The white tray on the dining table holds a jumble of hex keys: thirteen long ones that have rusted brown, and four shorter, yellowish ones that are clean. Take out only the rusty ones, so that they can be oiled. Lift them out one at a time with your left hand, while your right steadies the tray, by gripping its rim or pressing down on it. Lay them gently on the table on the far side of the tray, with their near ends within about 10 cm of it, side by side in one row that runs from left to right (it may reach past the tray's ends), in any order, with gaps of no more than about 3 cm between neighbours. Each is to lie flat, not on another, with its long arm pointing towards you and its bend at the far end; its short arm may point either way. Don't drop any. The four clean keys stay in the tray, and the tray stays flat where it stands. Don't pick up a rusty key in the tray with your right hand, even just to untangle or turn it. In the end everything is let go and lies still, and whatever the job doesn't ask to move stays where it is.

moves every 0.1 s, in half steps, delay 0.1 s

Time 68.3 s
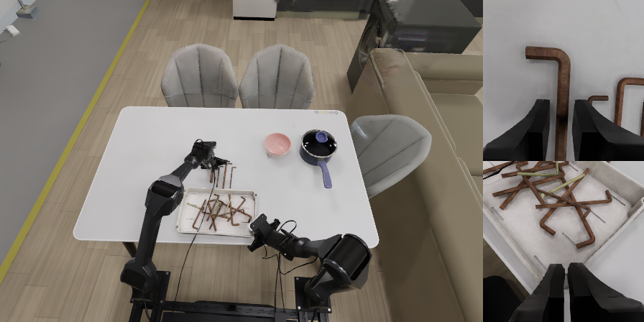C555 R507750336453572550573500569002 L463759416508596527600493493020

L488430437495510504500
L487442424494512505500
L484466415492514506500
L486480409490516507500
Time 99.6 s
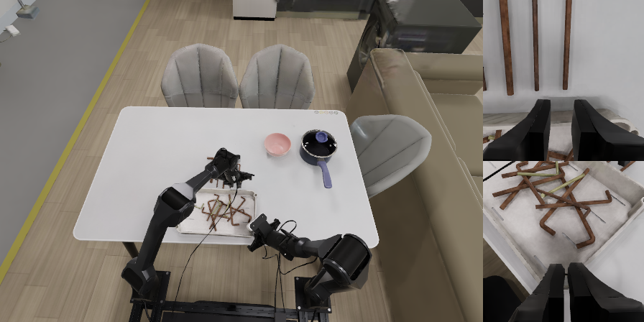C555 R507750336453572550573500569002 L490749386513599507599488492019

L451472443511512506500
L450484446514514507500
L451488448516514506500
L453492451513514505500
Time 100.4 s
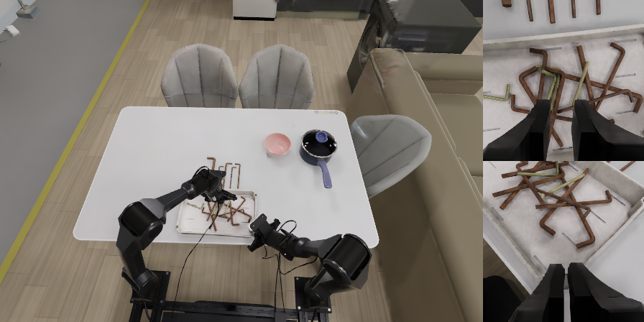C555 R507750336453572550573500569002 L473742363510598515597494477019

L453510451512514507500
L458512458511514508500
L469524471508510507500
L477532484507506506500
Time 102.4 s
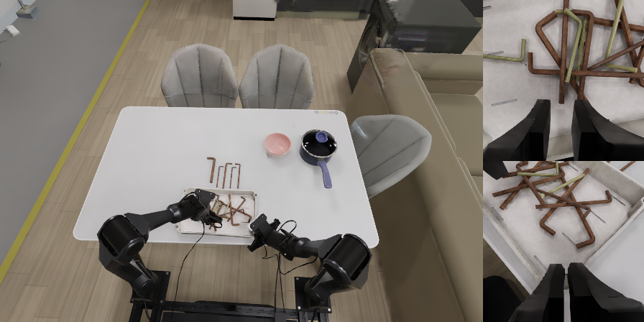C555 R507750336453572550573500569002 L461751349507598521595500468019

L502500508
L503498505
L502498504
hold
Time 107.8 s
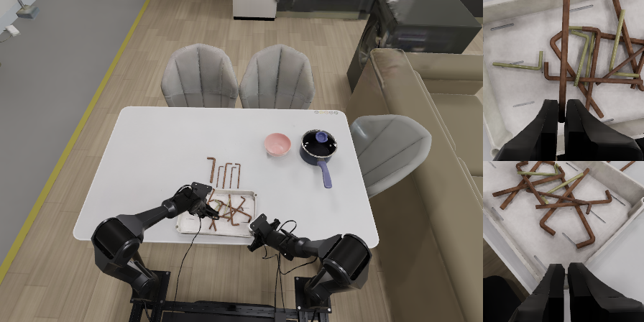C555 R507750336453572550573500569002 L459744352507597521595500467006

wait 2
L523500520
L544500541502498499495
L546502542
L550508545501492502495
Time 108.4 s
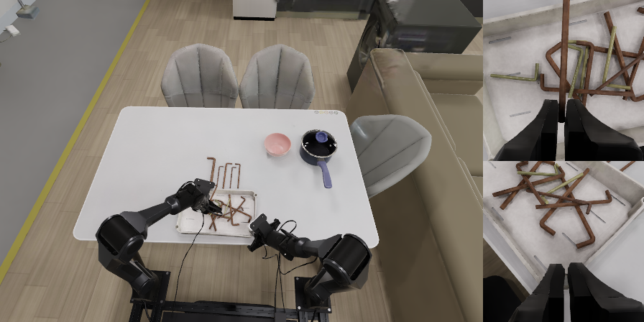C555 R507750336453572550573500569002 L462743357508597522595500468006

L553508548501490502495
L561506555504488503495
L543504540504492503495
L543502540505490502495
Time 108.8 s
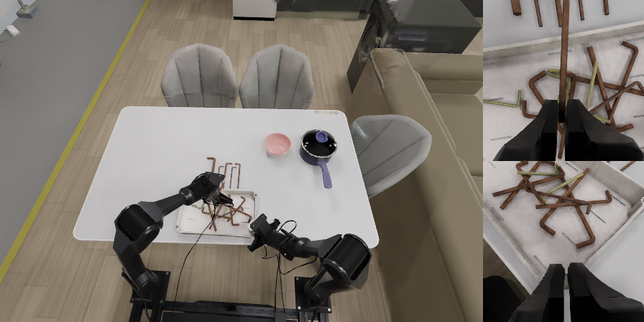C555 R507750336453572550573500569002 L472744365507597523596500473006

L546502547505490502495
L558498557507488501495
L540496539506492499495
L541494540506490499495
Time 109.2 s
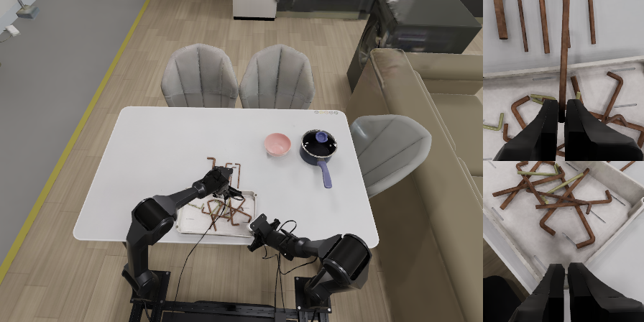C555 R507750336453572550573500569002 L480746373505597525598501479006

L548492546507490501495
L560490558509488500495
L541488540509492500496
L541488540509492500496
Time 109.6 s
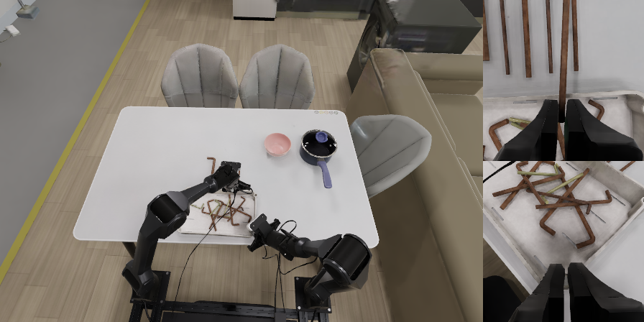C555 R507750336453572550573500569002 L488748381503596527599501485006

L546488547509490500496
L554486554511490499496
L537484536508492498496
L525492526508496498496
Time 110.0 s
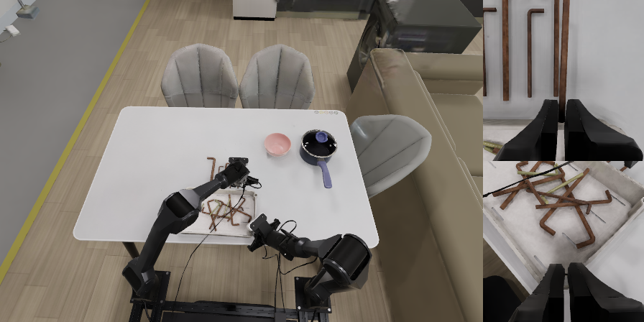C555 R507750336453572550573500569002 L496751388502596528600501490005

L520498524508496498496
L520498524508496498496
L519494522509498500496
L514484516509498500496
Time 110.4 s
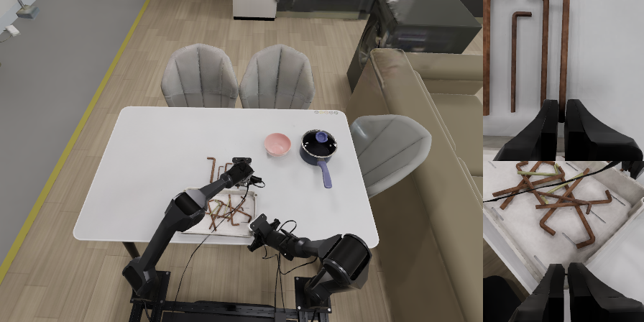C555 R507750336453572550573500569002 L499756392501596528600501493005

L510480511511500499496
L506478508510500498496
L506480508510500498496
L503484507508502498496
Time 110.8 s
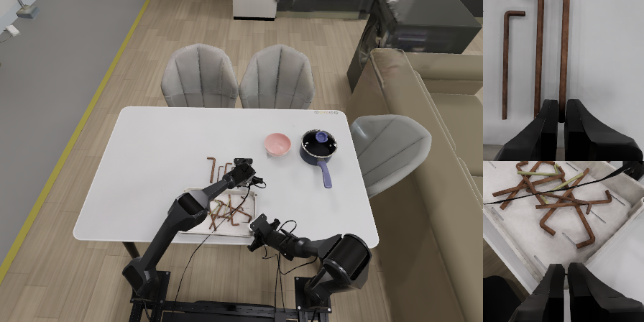C555 R507750336453572550573500569002 L500758392500596529600502494005

L503488505508502498496
L503486507508502498496
L503482505508500498496
L502480504506500499496
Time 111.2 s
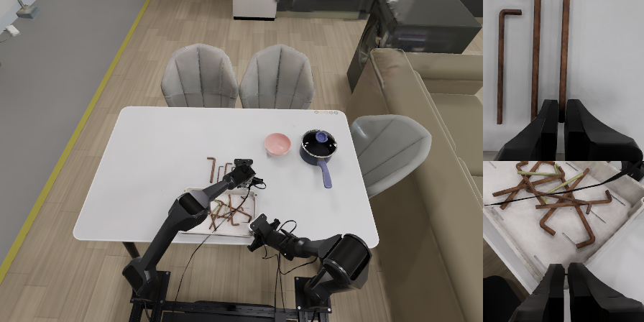C555 R507750336453572550573500569002 L500760393501596530600501493005

L502478504506500499496
L501478502506502499496
L501478502506502499496
L501478502506502499496
L501478502
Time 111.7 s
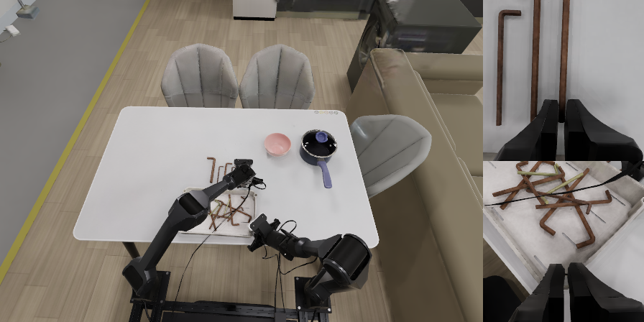C555 R507750336453572550573500569002 L500760393501595530600501493005

L501480502
L502482504
L504484505
L504486505
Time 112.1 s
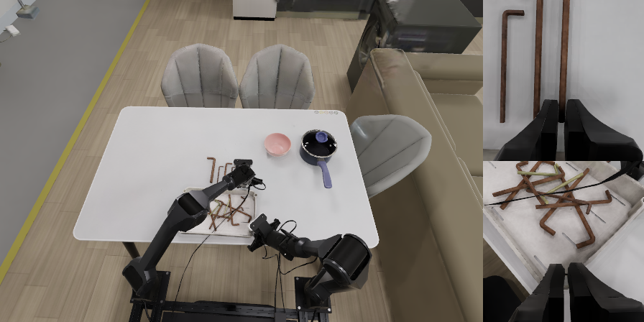C555 R507750336453572550573500569002 L500759393500595531600502493005

L504492503
L504496503
hold
hold
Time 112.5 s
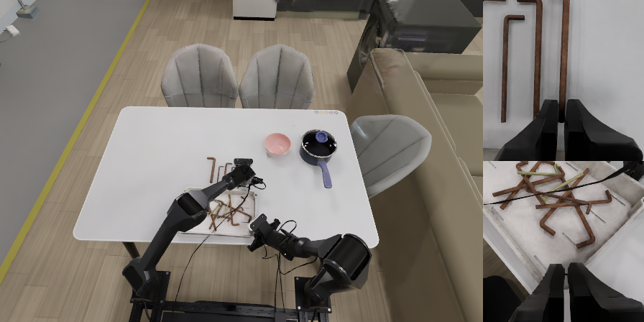C555 R507750336453572550573500569002 L500758393501595532600501493005

hold
L502504504
L503512505
L501516506
L500520504501498502496
L499522503
L499520503
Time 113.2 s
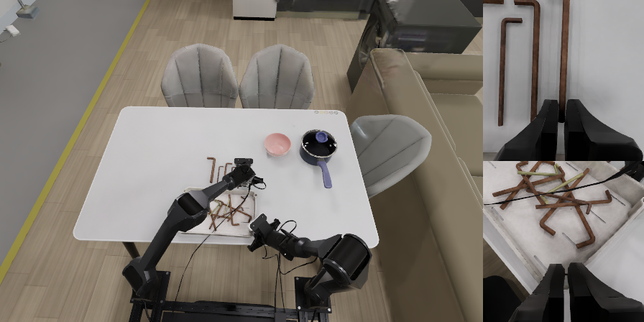C555 R507750336453572550573500569002 L501759394501594533600501493005

L499516503
L498512501
L498510501500500500514
L498510501500500500511
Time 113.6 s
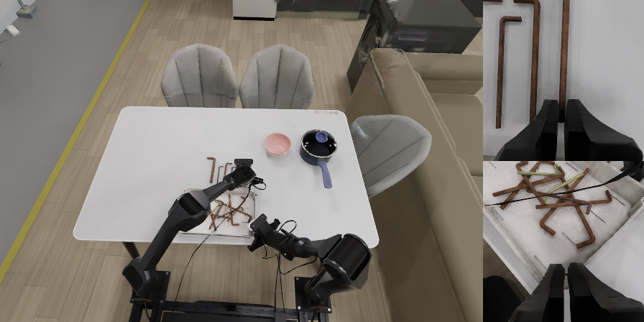C555 R507750336453572550573500569002 L501760394501594533600501493007

L497512499498500501507
L494512496
L494510496
L494510496
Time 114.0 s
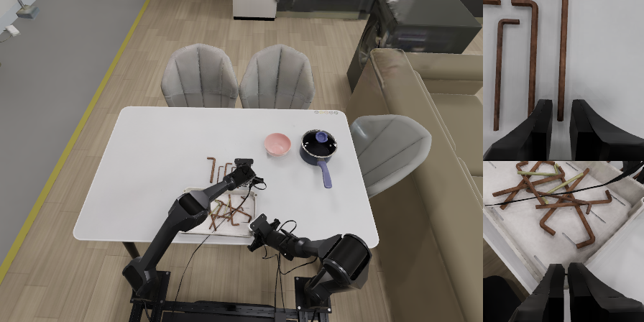C555 R507750336453572550573500569002 L501760394502594534600500493016

L496508497
L497506499
L496470495
L495434494498496501500
L485422474492482497500
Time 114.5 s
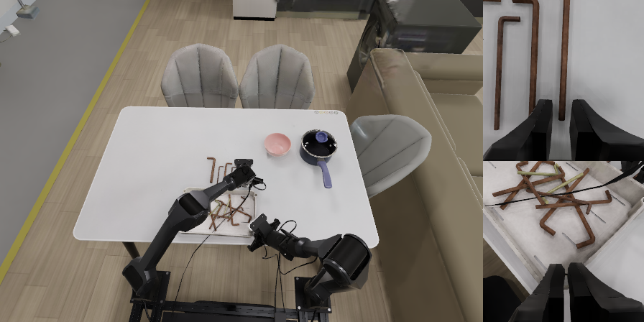C555 R507750336453572550573500569002 L500760394500595533600502494016

L480414457489470492500
L478432448489460490500
L476458443487454491500
L474480439486454493500
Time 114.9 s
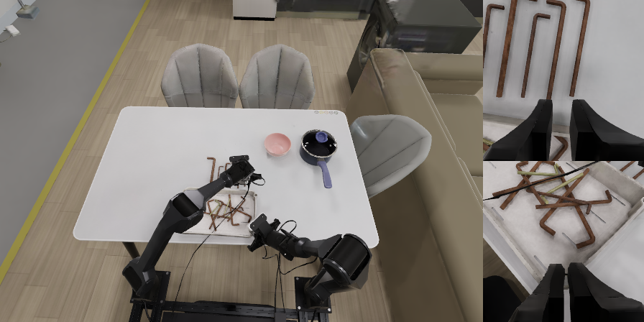C555 R507750336453572550573500569002 L497748389498596529600499509016

L473490438484454494500
L474492439486452493500
L474492439486452493500
L473494438487452495500
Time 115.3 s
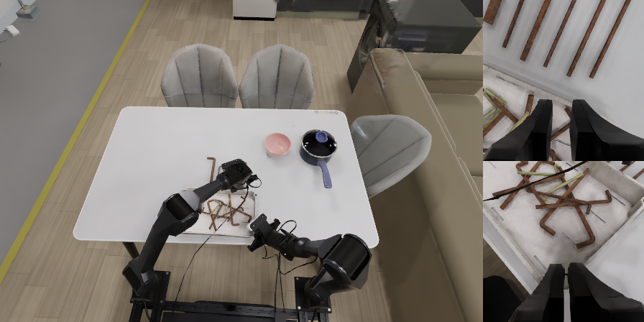C555 R507750336453572550573500569002 L493747381495597522594498534016

L472496436487452495500
L474496435488452497500
L472498436488450497500
L472500436488450499500
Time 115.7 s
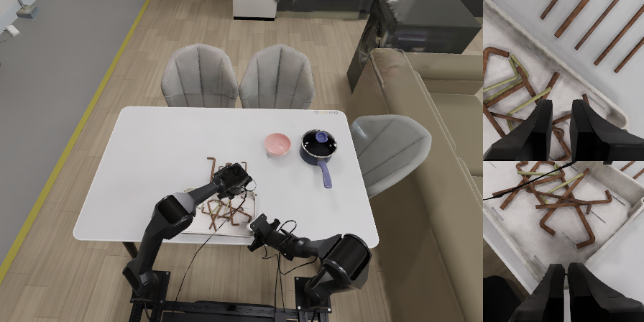C555 R507750336453572550573500569002 L488745373493598516582496558016

L469502433488450499500
L468504431487450500500
L470504430487450500500
L472512436486460504500
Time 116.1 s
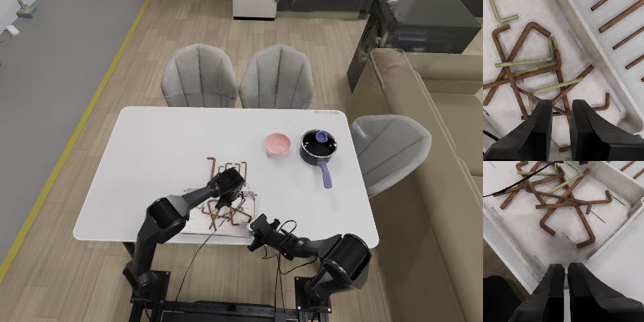C555 R507750336453572550573500569002 L483744364491599511563497578016

L475518441487468506500
L477522447486478507500
L481520454487482506500
L488516464490488507500
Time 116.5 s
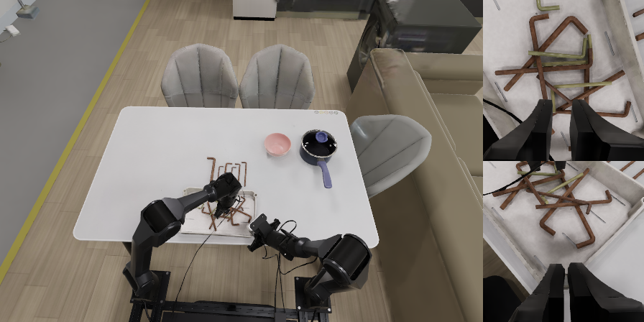C555 R507750336453572550573500569002 L480745357489599507550500587016

L492520473488492508500
L493524477488496508500
L490530478487496510500
L490534478487496510500
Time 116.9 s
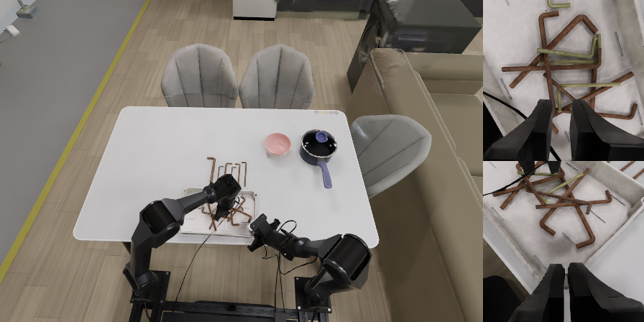C555 R507750336453572550573500569002 L480746355488599506547501588016

L490538478485496511500
L490536478485496511500
L491530480487496510500
L492524479488498508500
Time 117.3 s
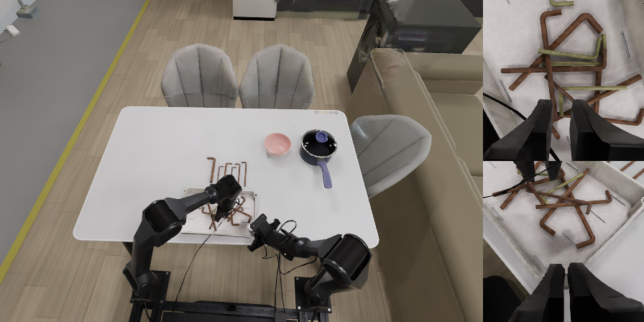C555 R507750336453572550573500569002 L479748355486599504547503588016

L493520481490498507500
L493518481490498507500
L492518482488498508500
L491518480488496508500
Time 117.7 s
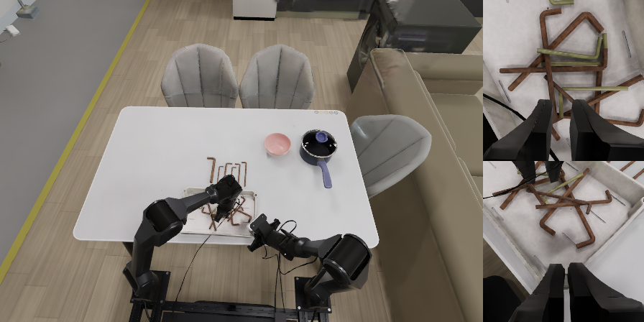C555 R507750336453572550573500569002 L479749355486599503546503589016

L492514482490498507500
L494506487494498505500
L497502493
L498500496
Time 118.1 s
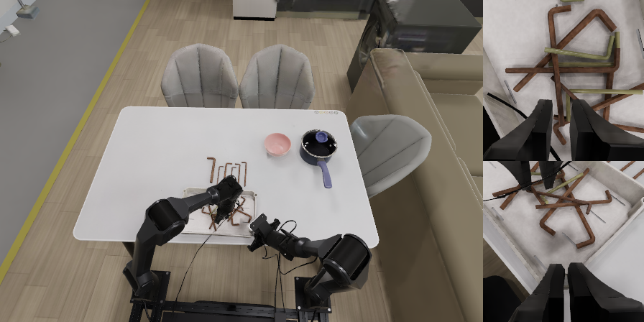C555 R507750336453572550573500569002 L478751353484599499545508589016

hold
hold
hold
hold
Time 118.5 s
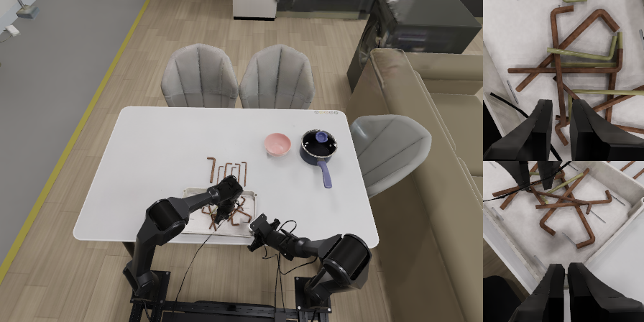C555 R507750336453572550573500569002 L478751353483599499545509589016

L497510499
L496516500
L496522500
L496518500
L496518500
L496520500
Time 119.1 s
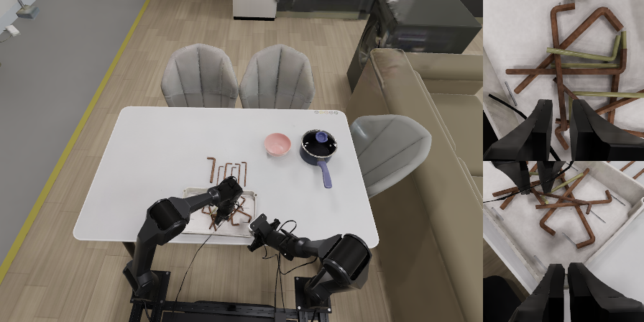C555 R507750336453572550573500569002 L478753352483599498545509589016

L494520501
L494518501
L494516501
L495512503
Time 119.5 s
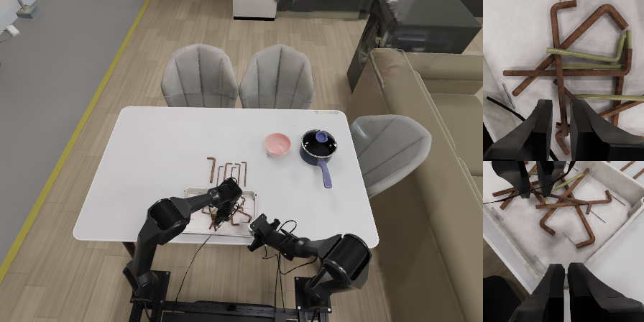C555 R507750336453572550573500569002 L478755352483599498545509589016

L495510503
L495508503
L495506503
L496506502
L495506503
L496506502
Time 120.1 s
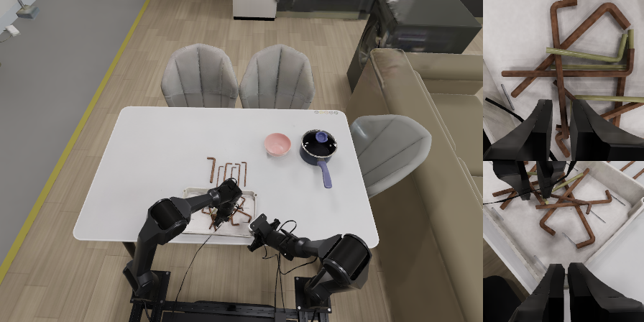C555 R507750336453572550573500569002 L478756352483599498545509589016

L498504501
hold
L499500503501500502485
L499500503501500502485
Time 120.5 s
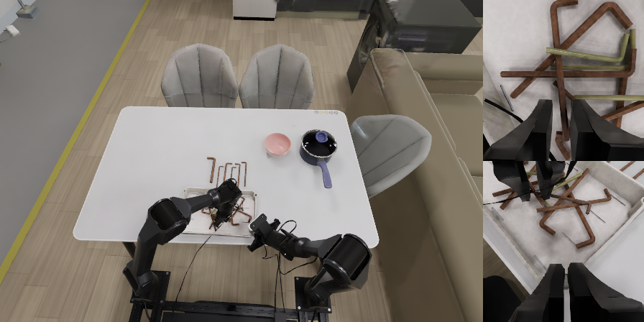C555 R507750336453572550573500569002 L478756352483599498545509589010

hold
hold
hold
hold
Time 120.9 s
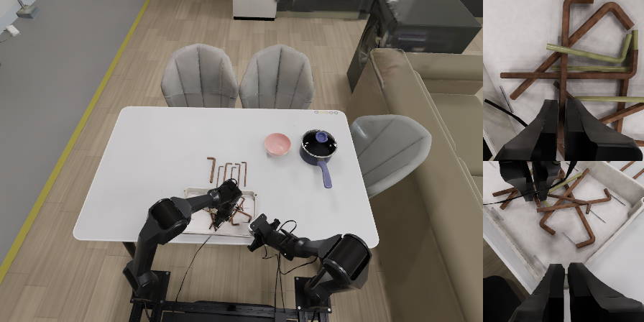C555 R507750336453572550573500569002 L477757352483598498545509589005

hold
L494498492
L489498481
L483490473
L481484469
L489470476
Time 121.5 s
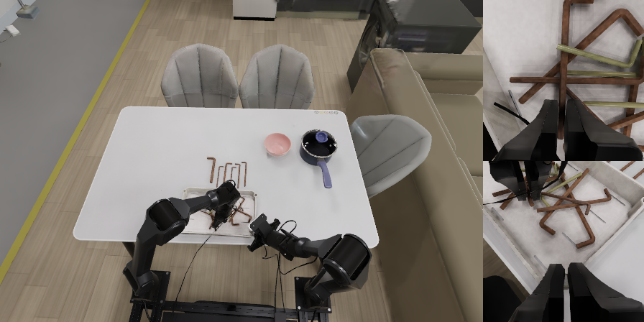C555 R507750336453572550573500569002 L475756350482598498544510589005

L496460486
L498454492
L498452492
L502450495503502496496
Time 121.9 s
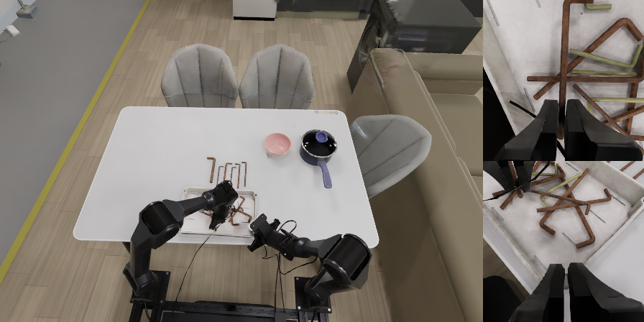C555 R507750336453572550573500569002 L474751348482598499544509589005

L503450496506502493496
L505464496504504494496
L504480494
L502492495
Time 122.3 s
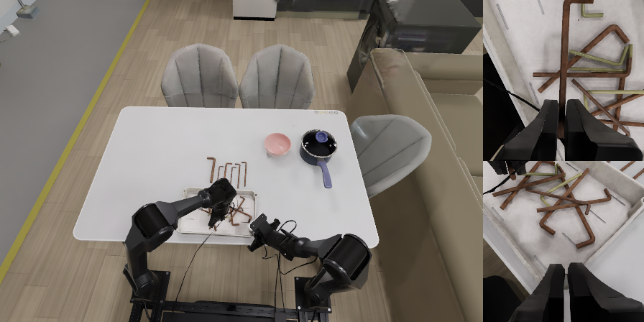C555 R507750336453572550573500569002 L474745348485599501544506590005

L503494496
L503494496
L503494496
L503496496
L503498496
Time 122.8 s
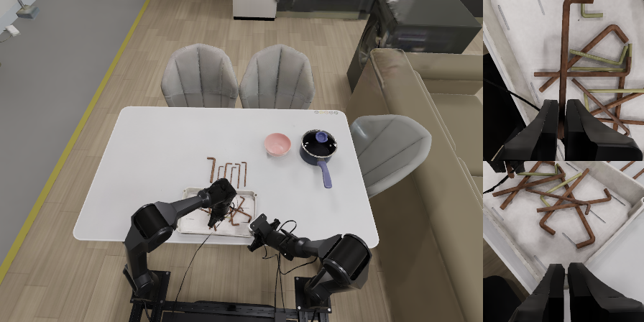C555 R507750336453572550573500569002 L474744348485599501545506589005

hold
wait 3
L518500525503506496496
L538500548504514494496
L537502551504516494496
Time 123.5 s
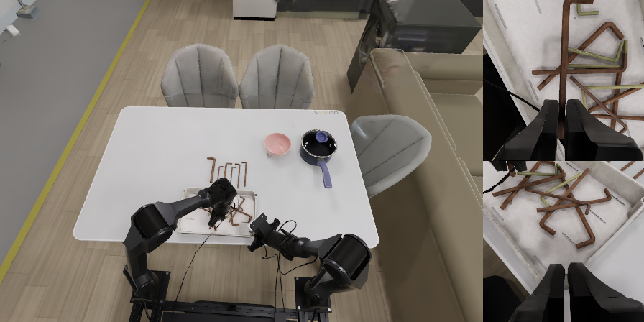C555 R507750336453572550573500569002 L476743349486599503547504588005

L536508554503526496496
L536508558503536496496
L541506565506544495496
L539504565508548494496
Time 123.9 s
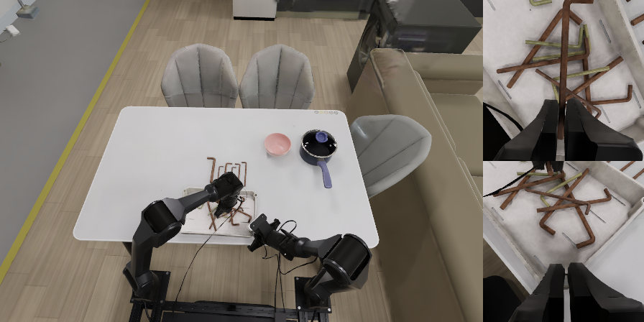C555 R507750336453572550573500569002 L483744357490599506561501579005

L540504567510548493496
L544502570514550491496
L547500573516550492496
L548496575518548492496
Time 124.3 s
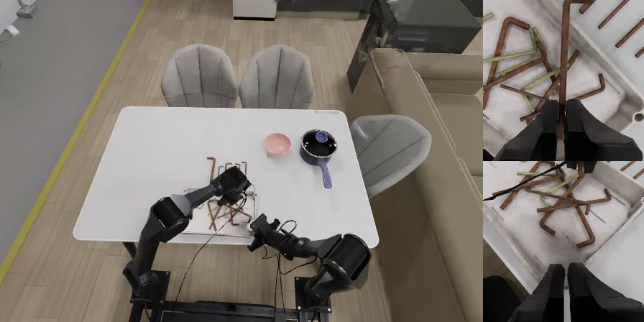C555 R507750336453572550573500569002 L489745366495599510581498559005

L549494576520548491496
L547492577523548492496
L551490580524550491496
L551486580524550491496
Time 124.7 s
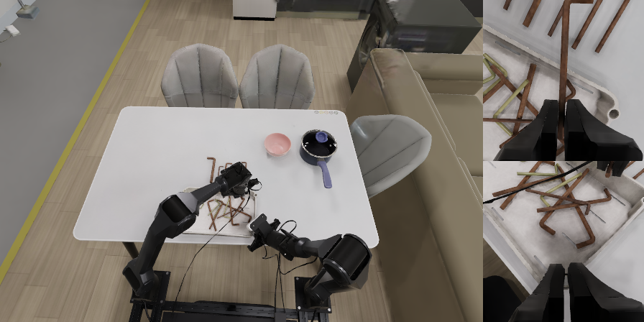C555 R507750336453572550573500569002 L496747375501599515593494535005

L552486584527550492496
L552484584529548491496
L541482565523532492496
L535488556520522491496
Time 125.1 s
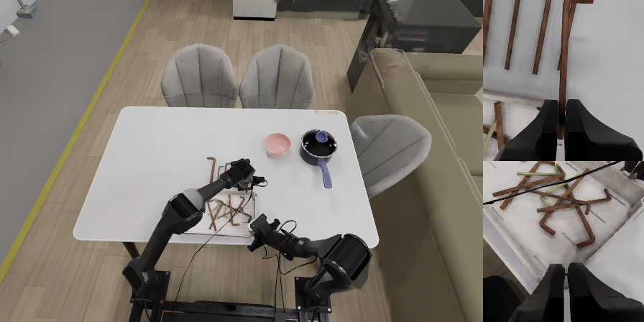C555 R507750336453572550573500569002 L503750384506598521599492508005

L532494554520516491496
L532496554520514491496
L531492552519514489496
L526492545517510490496
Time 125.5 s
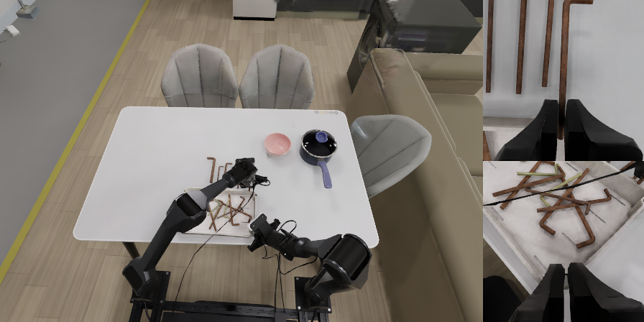C555 R507750336453572550573500569002 L506752388509597523600491498005

L517498536515506491496
L513504532514502491496
L514496529513502490496
L514486531515500489496
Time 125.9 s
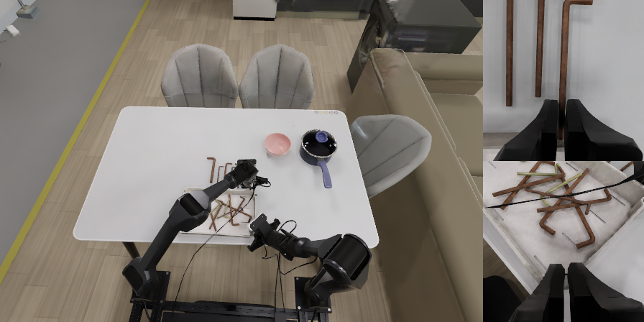C555 R507750336453572550573500569002 L507757389509597523600492495005

L514482531515500489496
L513484532515500489496
L512478530515502489496
L512474530515502489496
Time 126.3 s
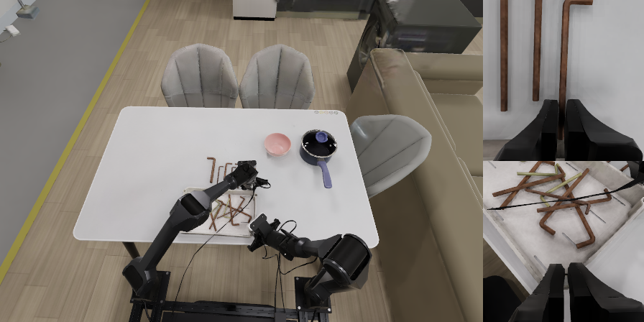C555 R507750336453572550573500569002 L507760389509597523600492494005

L512470530515500489496
L512470530513500490496
L511468528513500490496
L511468528513500490496
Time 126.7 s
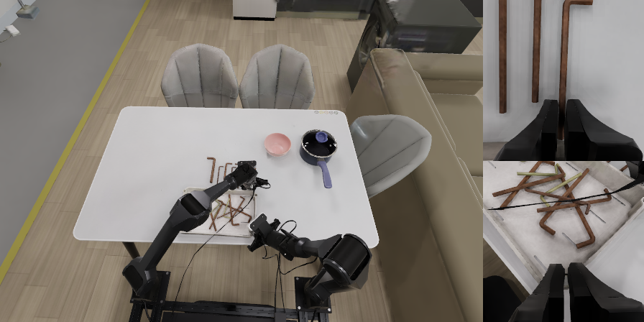C555 R507750336453572550573500569002 L507760389510597524599491494005

L512472525511500490496
L510474517510500493496
L507478510506500495496
L507482506505500496496
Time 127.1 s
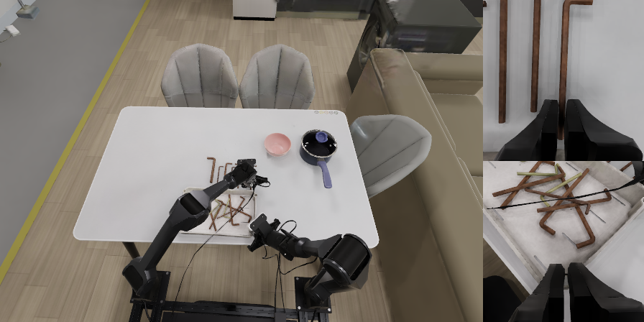C555 R507750336453572550573500569002 L508759392512595527599489494005

L505490502
L502496499
hold
hold
